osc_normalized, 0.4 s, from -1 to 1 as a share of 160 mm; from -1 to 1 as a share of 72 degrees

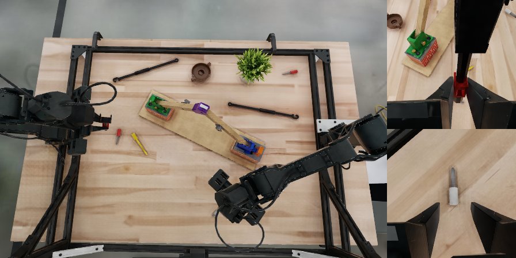R -215 -99 49, -30 28 -91, 68 74 0, 38. L 5 280 189, 2 -66 -75, -100 -3 -1, 14. Camera -170 12 913, 23 1 -97, 2 -100 0

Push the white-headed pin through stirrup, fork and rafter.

[-0.039, 0.037, -0.118, 0.000, 0.002, 0.007, 0.05, -0.005, 0.003, 0.002, 0.000, 0.000, -0.005, 1.00]
